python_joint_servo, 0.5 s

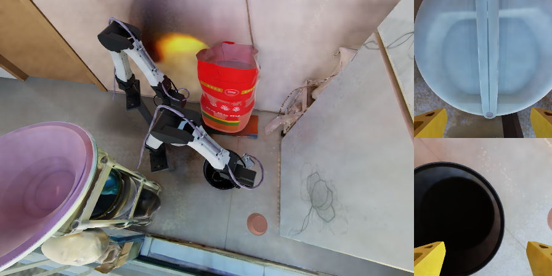R joints -36 121 68 -26 -16 -57, 288 -471 255, 33 4 -94, 13 -99 0, 73. L joints -37 110 40 -21 1 -89, 152 6 236, -2 2 -100, 61 -79 -3, 73. Camera 103 -595 1050, 17 41 -90, 88 -47 -5
right.servo_j([-0.629, 2.117, 1.187, -0.457, -0.283, -0.990])
right.gripper.move(0.073)
left.servo_j([-0.644, 1.925, 0.696, -0.375, 0.012, -1.553])
left.gripper.move(0.073)

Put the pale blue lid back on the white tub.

left.servo_j([-0.649, 1.857, 0.711, -0.451, 0.013, -1.555])
